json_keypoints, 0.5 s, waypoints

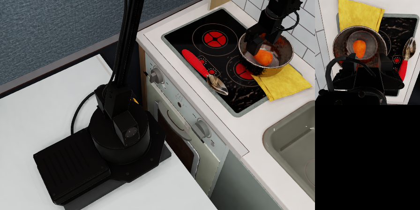R 343 12 80, 5 2 -100, -100 -4 -5, 41. Camera -103 -287 570, 30 48 -83, 84 -54 0
{"arm": {"points": [336.9, 10.1, 200.1, 373.1, 13.5, 81.7, 312.5, 10.8, 78.7]}}

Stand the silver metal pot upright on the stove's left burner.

{"arm": {"points": [290.0, 5.9, 206.1, 333.0, 9.8, 90.7, 277.0, 10.5, 83.6]}}
